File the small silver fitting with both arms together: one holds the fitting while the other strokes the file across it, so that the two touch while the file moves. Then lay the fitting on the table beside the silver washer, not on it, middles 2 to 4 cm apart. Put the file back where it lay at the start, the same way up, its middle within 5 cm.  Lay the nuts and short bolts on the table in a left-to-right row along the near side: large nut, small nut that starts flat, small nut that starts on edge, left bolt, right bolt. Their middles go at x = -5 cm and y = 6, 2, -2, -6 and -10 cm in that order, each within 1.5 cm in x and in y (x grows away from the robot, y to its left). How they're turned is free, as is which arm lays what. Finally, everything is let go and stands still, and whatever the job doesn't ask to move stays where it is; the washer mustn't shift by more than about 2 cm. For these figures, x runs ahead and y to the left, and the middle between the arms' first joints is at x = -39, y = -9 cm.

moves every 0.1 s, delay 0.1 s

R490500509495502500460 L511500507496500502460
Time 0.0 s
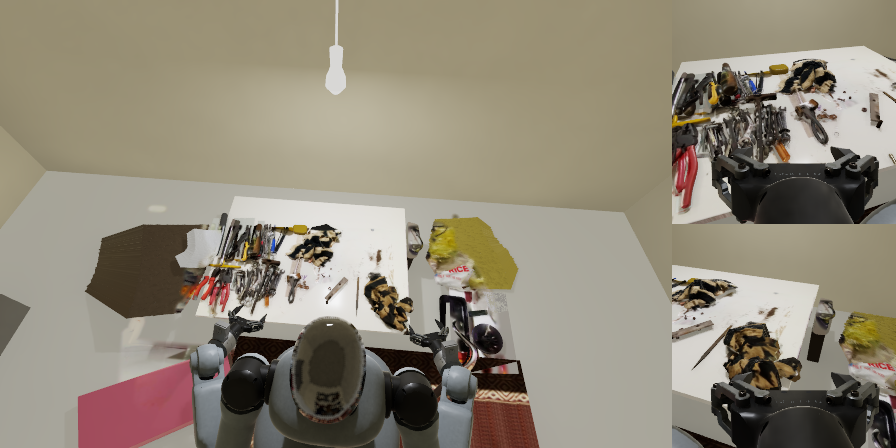C556 R585812348487558581598497518102e565773203 L425816362530558576593498464102e423781218

R479501517491504500460 L522501514492500503460
R468494526491503500460e621447521 L533495520492501504460e368436532
R464502519488501500460e641432546 L534504512488502506460e354416562
R464509515484502499468e634439578 L538508508486502506460e373425592
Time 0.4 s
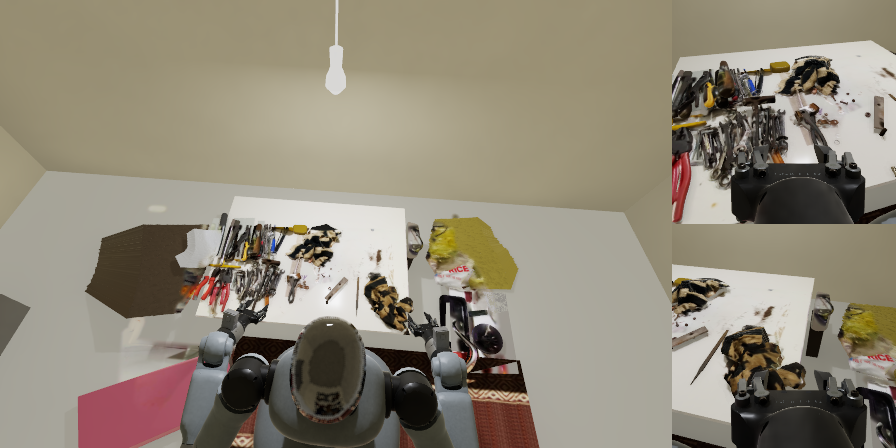C556 R579811356492564576599500511055e587767210 L431815369526564572594498467057e399772227

R461510515483503499480e611462602 L541510506484502507469e399441614
R461510516483503498493e587479617 L542511502484502507484e431461618
R462508517485503497500e561496620 L540508500486503508495e455469618
R466506519489502496500e527523600 L536505497491503506500e479481595
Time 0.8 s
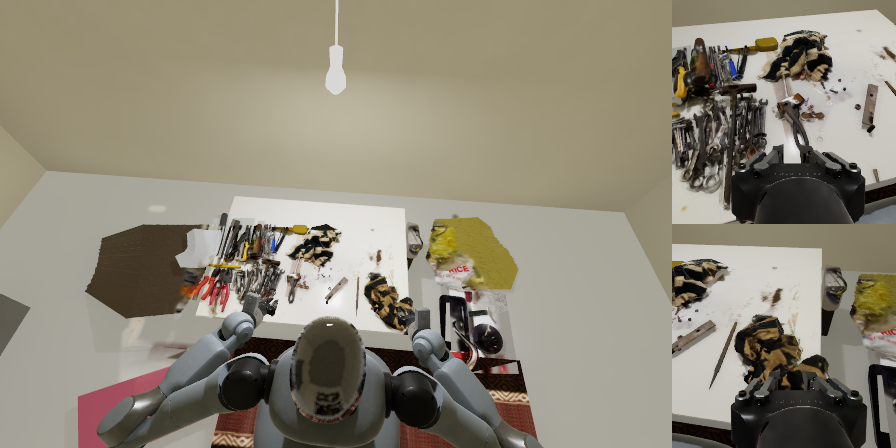C556 R566814361495577564600503504029e620757238 L445818371522578558595497468021e366755260

R468507519491502497500e499548582 L532504495494502504500
R464508520492502498500e483559576 L533505489494501503500
R458507522493501499500e475557573 L537504488496501501500e519544534
R458506521495500500500 L535504486496502501500e519533534
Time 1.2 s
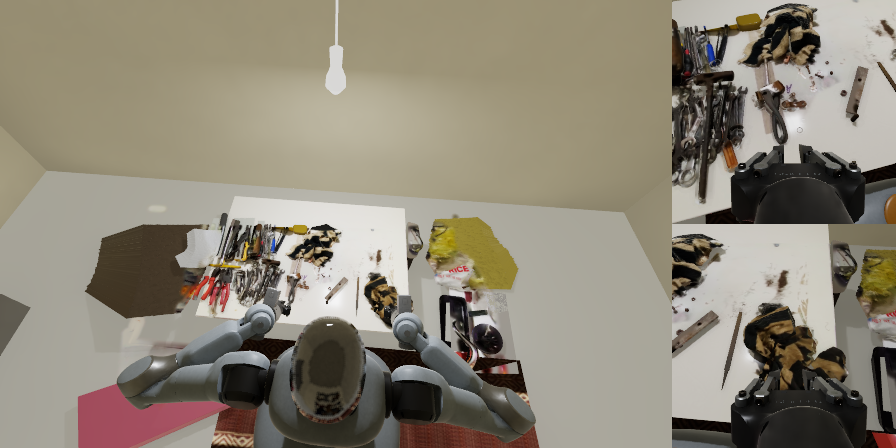C556 R556819365500585552600500499029e623769267 L456821368516585549595500468021e366762286

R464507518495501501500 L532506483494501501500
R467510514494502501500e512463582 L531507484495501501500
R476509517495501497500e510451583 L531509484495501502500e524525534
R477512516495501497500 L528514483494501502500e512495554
